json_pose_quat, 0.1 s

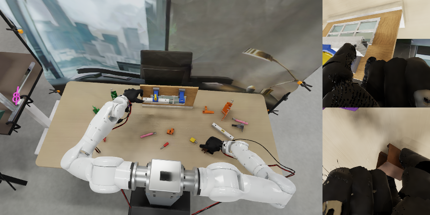R 291 -276 15, -18 19 -96, -71 -70 0, 24, tips -21 -134 203, -17 -163 197, -21 -125 110, -6 -125 109, 8 -117 98. L 520 167 234, 10 -73 -68, 98 19 -6, 29, tips -16 124 206, -5 161 199, -19 123 108, -9 124 93, 8 116 92. Camera -135 20 1262, 50 2 -86, 7 -100 2
{"right": {"position": [0.291, -0.276, 0.015], "rotation": [0.053, -0.914, 0.384, 0.122], "gripper": 0.024, "thumb": [-0.021, -0.134, 0.203], "index": [-0.017, -0.163, 0.197], "middle": [-0.021, -0.125, 0.110], "ring": [-0.006, -0.125, 0.109], "little": [0.008, -0.117, 0.098]}, "left": {"position": [0.520, 0.167, 0.234], "rotation": [0.292, 0.572, 0.714, -0.278], "gripper": 0.029, "thumb": [-0.016, 0.124, 0.206], "index": [-0.005, 0.161, 0.199], "middle": [-0.019, 0.123, 0.108], "ring": [-0.009, 0.124, 0.093], "little": [0.008, 0.116, 0.092]}}

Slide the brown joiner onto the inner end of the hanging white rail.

{"right": {"position": [0.290, -0.275, 0.026], "rotation": [0.051, -0.913, 0.385, 0.123], "gripper": 0.000}, "left": {"position": [0.512, 0.161, 0.239], "rotation": [0.310, 0.571, 0.706, -0.282], "gripper": 0.031, "thumb": [-0.016, 0.123, 0.206], "index": [-0.005, 0.161, 0.198]}}
